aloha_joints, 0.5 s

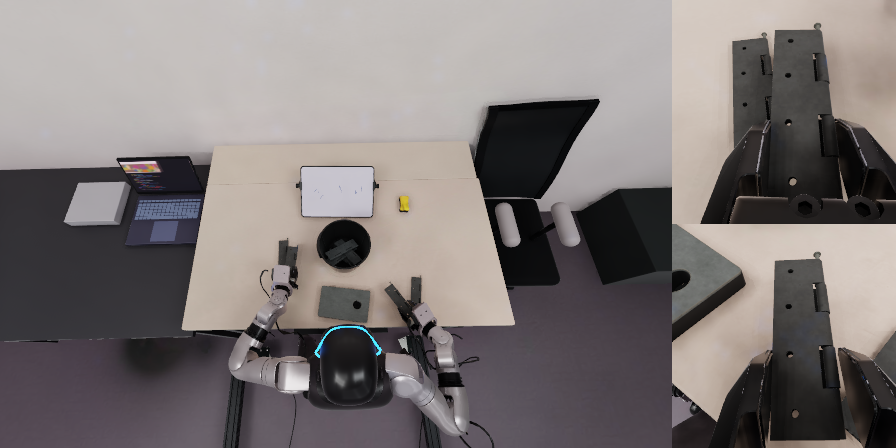R joints 36 -43 -24 -36 33 24 38, 181 -207 54, 70 48 -53, 56 -83 -1, 37. L joints -15 60 -18 -20 -69 30 25, 330 186 49, 83 -12 -55, -14 -99 0, 37. Camera 48 17 1081, 40 0 -92, -4 -100 -1
[-0.262, 1.054, -0.307, -0.357, -1.203, 0.518, 0.432, 0.43, 0.626, -0.754, -0.415, -0.628, 0.578, 0.422, 0.669, 0.43]

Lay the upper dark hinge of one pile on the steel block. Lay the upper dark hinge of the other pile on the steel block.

[-0.172, 1.282, -0.329, -0.144, -0.910, 0.179, -0.578, 0.22, 0.581, -0.862, -0.183, -0.769, 0.433, 0.346, 0.768, 0.22]
